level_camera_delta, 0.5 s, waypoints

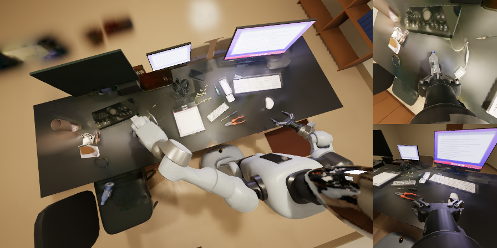R 684 965 266, -45 57 69, 84 -1 55, 102. L -333 982 111, -30 95 -7, 73 28 62, 8. Camera 1112, 0 98 20, 100 0 0

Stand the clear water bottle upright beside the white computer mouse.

L460558482532481489575
